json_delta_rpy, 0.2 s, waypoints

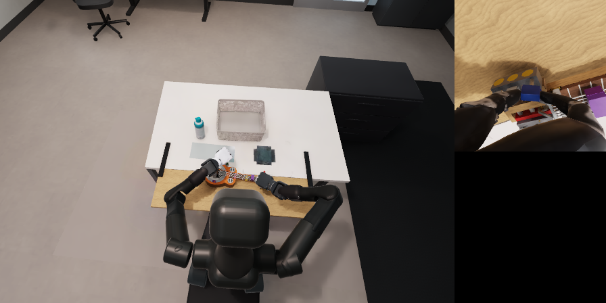R 422 -158 84, 13 -13 -98, 49 87 -6, 18, tips -15 96 167, -15 141 177, -33 104 137, -39 104 115, -53 104 115. L 539 77 137, 9 3 -100, 62 -78 4, 13, tips 41 112 146, 41 156 144, 50 116 106, 63 116 91, 86 113 82. Camera -88 29 1286, 52 3 -86, 8 -100 2

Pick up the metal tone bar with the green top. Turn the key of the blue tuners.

{"right": {"position": {"x": -3.1, "y": 0.1, "z": -1.7}, "rotation": {"roll": 2.3, "pitch": -0.4, "yaw": -5.8}, "grip": 0.00, "thumb": {"thumb_x": 0.0, "thumb_y": -0.2, "thumb_z": 0.1}}, "left": {"position": {"x": -29.1, "y": -25.9, "z": 1.4}, "rotation": {"roll": 1.4, "pitch": 2.0, "yaw": -4.9}, "grip": 0.00, "thumb": {"thumb_x": 0.0, "thumb_y": -0.1, "thumb_z": 0.0}, "little": {"little_x": 0.0, "little_y": 0.0, "little_z": -0.1}}}
